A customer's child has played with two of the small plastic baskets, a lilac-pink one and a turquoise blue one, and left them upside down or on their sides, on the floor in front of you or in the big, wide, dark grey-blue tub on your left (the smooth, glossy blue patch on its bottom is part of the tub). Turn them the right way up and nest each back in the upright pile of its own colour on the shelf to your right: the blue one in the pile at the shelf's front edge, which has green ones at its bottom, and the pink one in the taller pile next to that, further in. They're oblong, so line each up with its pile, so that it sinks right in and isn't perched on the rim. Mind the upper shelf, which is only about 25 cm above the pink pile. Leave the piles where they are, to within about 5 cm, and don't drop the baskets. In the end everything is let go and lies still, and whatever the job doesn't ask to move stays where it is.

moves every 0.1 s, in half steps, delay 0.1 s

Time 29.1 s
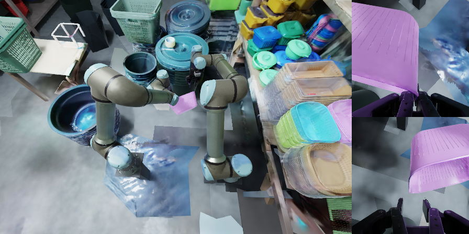C562 R541749455499597474403493478039 L494762418516598490424506436003

L501496504
L501496502
hold
hold
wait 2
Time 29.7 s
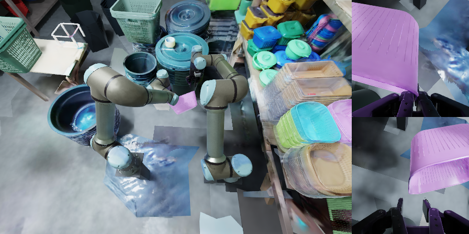C562 R541749455499597474403493478039 L494761419516598490424506435003

R500510492
R497522484
R498536471496498501500
R496542466497496503500
R498538465
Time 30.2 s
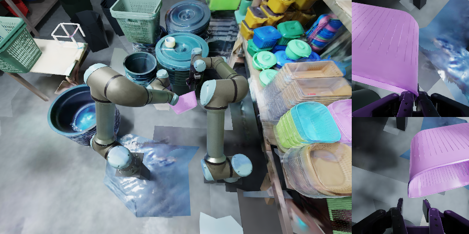C562 R541754451498596473403492477039 L494761419516598490424506435003

R499534469
R502524477
R503526474
R502520479
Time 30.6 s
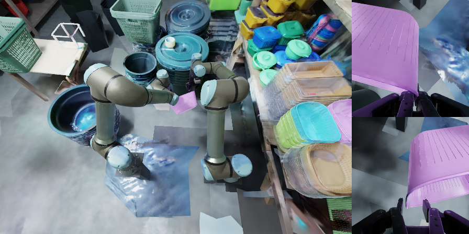C562 R541760445498596472403491476039 L494761419516598490424506435003

R503518480
R502508491500500500460
R501504496500500500460
R501498502500500500460
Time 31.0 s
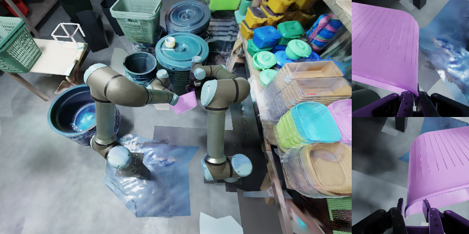C562 R542763443498596472403491476023 L494761419516598490424506435003

R500498500500500500476
R496498499498500501492
R493500498498500501495 L502500501
R493500498498500501495 L502500501
